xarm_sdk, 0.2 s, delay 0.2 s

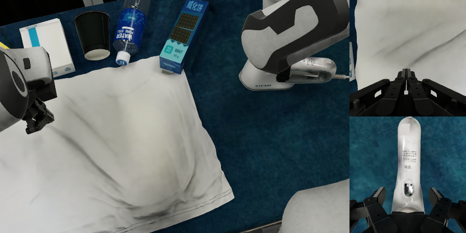R 390 -319 79, -7 -16 -98, -94 35 1, 73. L 381 198 88, 0 -17 -99, -100 -4 0, 1. Camera -8 22 849, 39 -10 -92, -24 -97 0
right.set_servo_cartesian([390.4, -318.7, 78.7, 179.6, -10.1, -110.2])
right.set_gripper_position(726)
left.set_servo_cartesian([381.1, 197.9, 87.8, 179.8, -9.7, -87.8])
left.set_gripper_position(14)

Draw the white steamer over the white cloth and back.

right.set_servo_cartesian([387.2, -321.1, 78.7, 180.0, -9.9, -110.2])
right.set_gripper_position(559)
left.set_servo_cartesian([380.9, 198.1, 87.7, 179.8, -9.6, -87.7])
left.set_gripper_position(0)
